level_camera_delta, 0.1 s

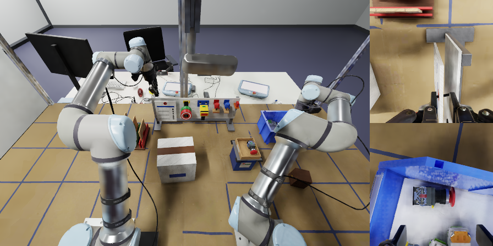R 744 800 733, 0 96 -26, -97 -6 -22, 87. L -178 601 811, 17 99 1, 0 -1 100, 17. Camera 926, 0 73 68, 100 0 0

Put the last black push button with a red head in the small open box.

R507507501499502499501 L500500500500500500501
